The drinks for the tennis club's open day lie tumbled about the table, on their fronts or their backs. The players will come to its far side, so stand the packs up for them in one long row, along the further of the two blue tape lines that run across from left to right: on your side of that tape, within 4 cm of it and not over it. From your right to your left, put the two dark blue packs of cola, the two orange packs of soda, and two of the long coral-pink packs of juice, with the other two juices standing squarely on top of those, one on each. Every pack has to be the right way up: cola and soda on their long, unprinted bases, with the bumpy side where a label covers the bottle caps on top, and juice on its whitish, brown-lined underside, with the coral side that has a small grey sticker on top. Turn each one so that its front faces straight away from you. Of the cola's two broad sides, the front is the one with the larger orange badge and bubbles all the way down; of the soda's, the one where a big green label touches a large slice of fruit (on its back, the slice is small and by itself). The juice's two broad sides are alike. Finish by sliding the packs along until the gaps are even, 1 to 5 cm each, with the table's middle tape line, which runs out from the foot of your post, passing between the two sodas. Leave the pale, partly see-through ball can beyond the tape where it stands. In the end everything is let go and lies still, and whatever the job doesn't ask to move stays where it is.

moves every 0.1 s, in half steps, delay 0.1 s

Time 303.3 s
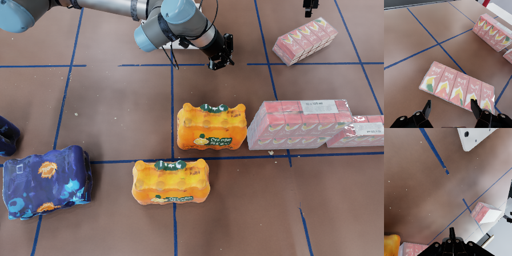C565 R547667392560579512539458582000 L628668458524590463437485423088

R609508523464442492500 L494470548525562485500
R570504516478464494500 L495480529515540492500
R539502512488480497500 L497488516509522495500
R521500508495490497500 L497492505504512497500
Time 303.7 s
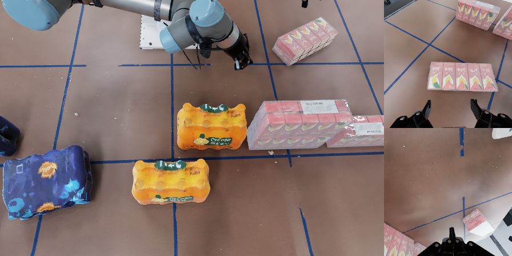C565 R561668395559579515513472595000 L628664464520592467418498443088

R513498506 L499496502
R506498505
R505498504
R503498504
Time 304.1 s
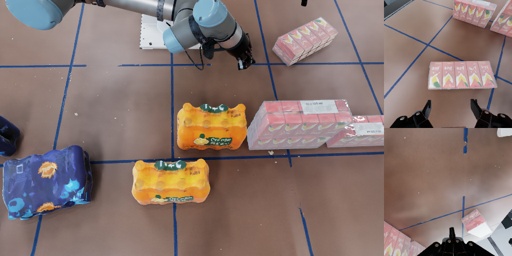C565 R563669395559579515509475596000 L628663465519593468415500448088

hold
hold
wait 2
L500504500497484505500
L500506500497472510500
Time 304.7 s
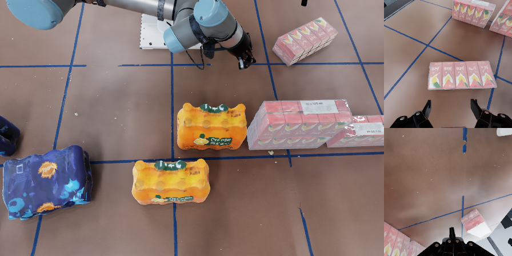C565 R563668396560579516508474596000 L628663465519593468415500448088

L499512502492440521500
L499516502489414528500
L499518502485390535500
L499520502483372541500
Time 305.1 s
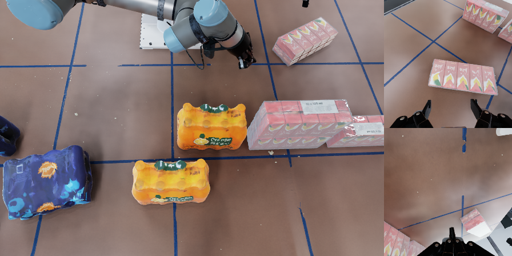C565 R563668396560579516508474596000 L628664465519593469428492431088

L499520502481362544500
L499520502481356544500
L499520502481352544500
L499518502481350544500
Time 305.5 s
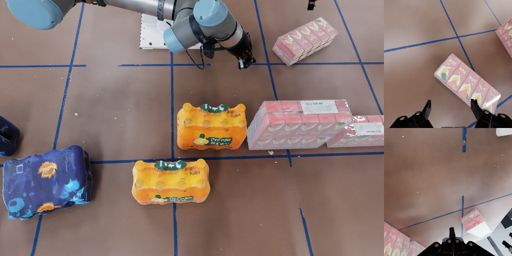C565 R563668396560579516509474596000 L628667465519594473477477405088

L499518502482350542500
L499518502482348542500
L500518500483348541500
L500518500483348541500
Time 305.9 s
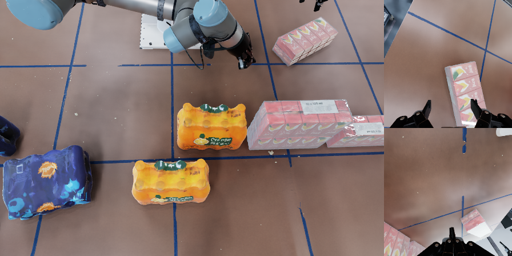C565 R563668396560579516509474596000 L627669466517596477541472413088

L501518498485348540500
L501518498486348538500
L501518498486348538500
L500518500487348536500
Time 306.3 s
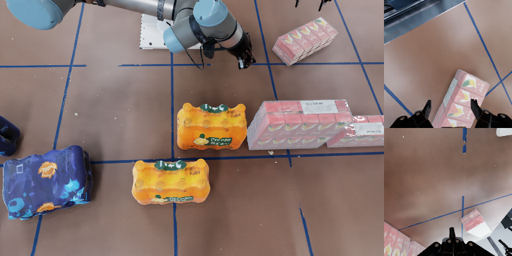C565 R563668396560579516508474596000 L627671466515597480584477451088

L500520500488352534500
L500520500489354532500
L500520500491378527500
L497518501494398522500
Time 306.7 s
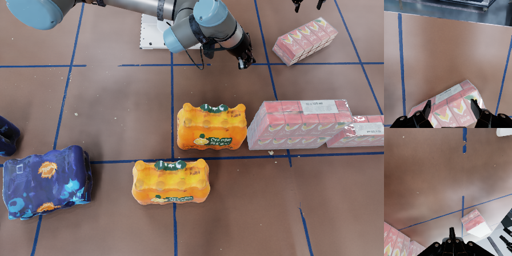C565 R563668396560579516508474596000 L627673466511598484598492519088

L497514501495432515500
L500508500497458510500
L500506500499476506500
L500502500499488502500
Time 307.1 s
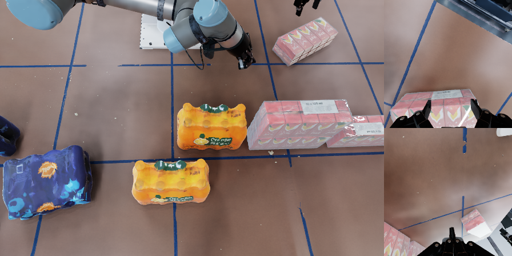C565 R563668396560579516508474596000 L627675466509598485587500550088

hold
hold
hold
hold
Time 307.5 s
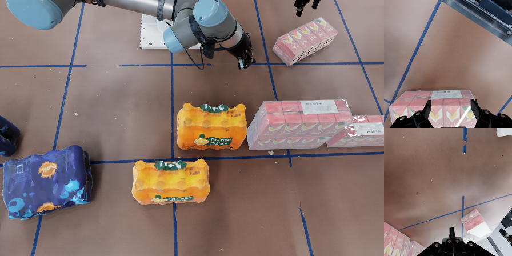C565 R563668396560579516508474596000 L627675466509598485585500553088

hold
hold
L500524500501500503500
L501548498501498503500
L503594499
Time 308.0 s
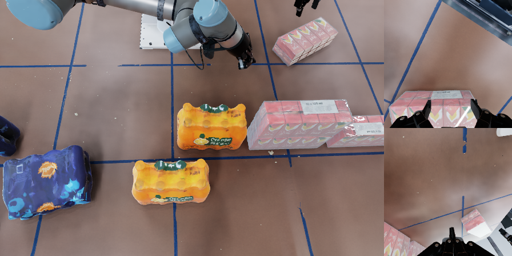C565 R563668396560579516508474596000 L627675466509598485584500554088

L501630498
L510618483
L517598468
L534562452500516500500
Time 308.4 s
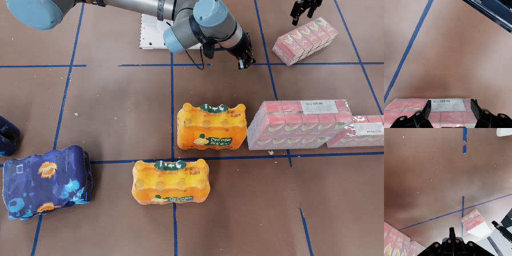C565 R563668396560579516508474596000 L628686466509599485584501554088

L551536440500532500500
L565518429500552500500
L574510420500566500500
L575504414500572500500
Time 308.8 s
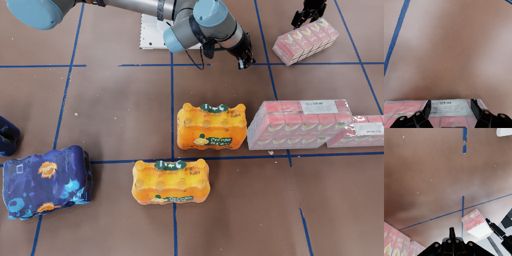C565 R563668396560579516508474596000 L632694459507599485589501545088

L569500411498572499500
L559500413498570499500
L552498414498566499500
L544498417498562499500
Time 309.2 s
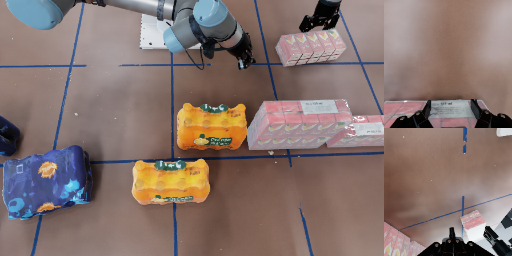C565 R563668396560579516508474596000 L639695450502599484598501520088

L536498420500560500500
L527500420500558500500
L523500420499558502500
L517500419499558502500
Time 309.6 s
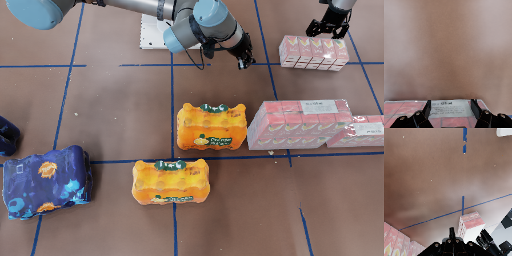C565 R563668396560579516508474596000 L645694439498599484600500492088

L511498417499558502500
L506498414499560502500
L502498412499560502500
L495498409499564502500
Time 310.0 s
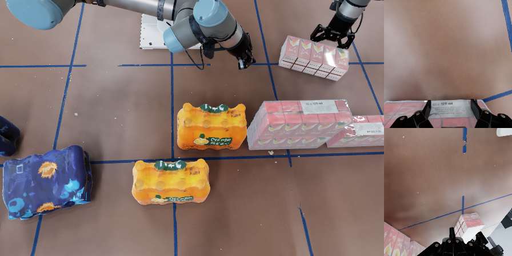C565 R563668396560579516508474596000 L646695430494599485595501468088

L490498406497566501500
L481498402497568501500
L473498398498572499500
L455498396500562500500
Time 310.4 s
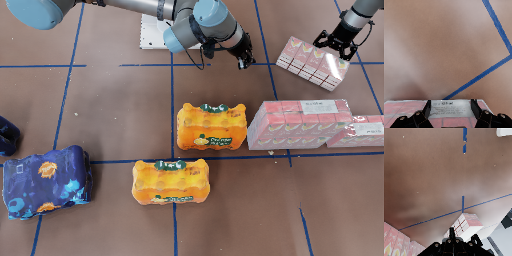C565 R563668396560579516508474596000 L645694419490599486583501444088

L436498394500554500500
L413498394500536500500
L399498396500524500500
L393498395500522500500
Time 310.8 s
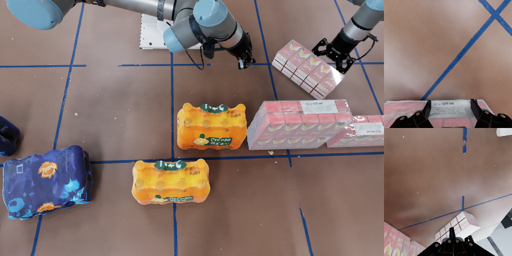C565 R563668396560579516508474596000 L638695406487599489568501426088

L391498394499526502500
L397498395499544502500
L402498395499560502500
L405498399500576500500
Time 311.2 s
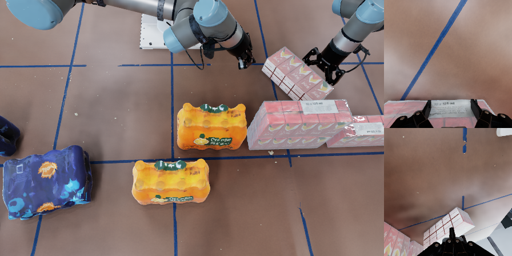C565 R563668396560579516508474596000 L625694394485598491559501419088

L404498405500584500500
L398498413500590500500
L391498421500592500500
L385498434500594500500
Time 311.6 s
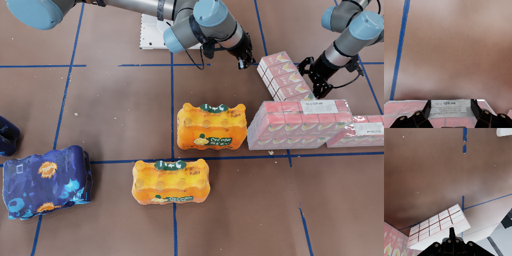C565 R563668396560579516508474596000 L615694383483599495533501406088

L380500445500594500500
L387500463500580500500
L394500476500568500500
L434472484500546500500
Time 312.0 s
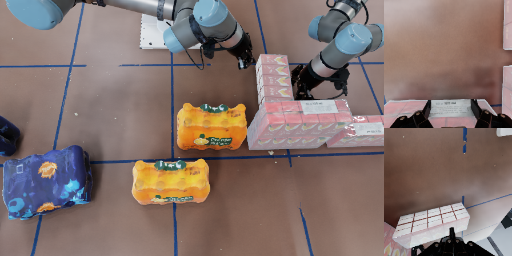C565 R563668396560579516508474596000 L600694375483599502491501400088

L471446491500528500500
L491392496499516502500
L504344497499508502500
L505328503491532509500
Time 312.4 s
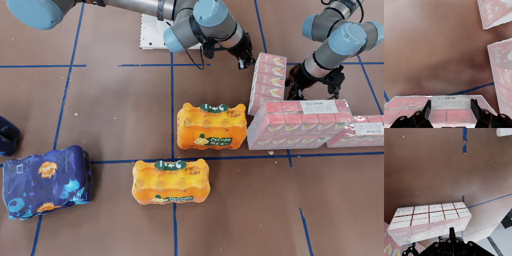C565 R563668396560579516508474596000 L594688373483598505477501403088

L503326508481560517500
L498348513472590526500
L497368516464612534500
L493392519461620535500
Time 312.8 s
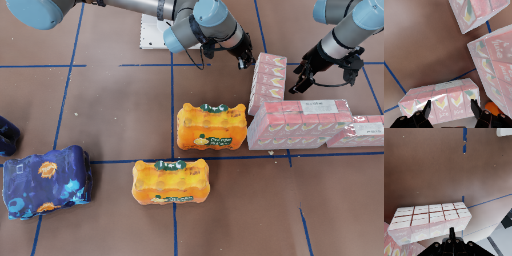C565 R563668396560579516508474596000 L594668374478597503457493410088

L491410522460620536500
L489430528464610534500
L489446532466600530500
L485466541468596529500
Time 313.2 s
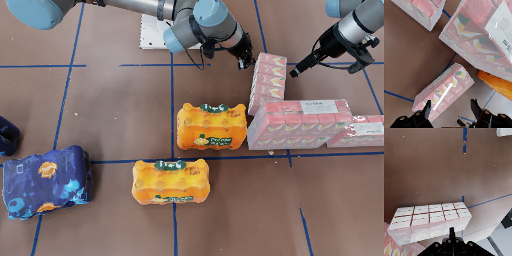C565 R563668396560579516508474596000 L592656376464593502423472443088

L483484549469594527500
L482510551469596527500
L482532551468598529500
L485548544472586526500
